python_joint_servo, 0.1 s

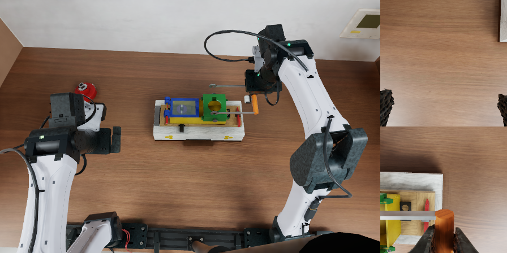R joints 10 113 110 -71 0 7, 431 -171 196, 27 5 -96, 6 -100 -3, 14. L joints 8 61 60 -65 3 7, 237 277 205, 42 1 -91, 3 -100 0, 89. Camera -32 33 836, 45 0 -89, 3 -100 2
right.servo_j([0.176, 1.974, 1.918, -1.241, -0.005, 0.114])
right.gripper.move(0.014)
left.servo_j([0.148, 1.062, 1.056, -1.138, 0.047, 0.125])
left.gripper.move(0.089)

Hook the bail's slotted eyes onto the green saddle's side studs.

right.servo_j([0.170, 1.994, 1.876, -1.209, 0.019, 0.127])
right.gripper.move(0.000)
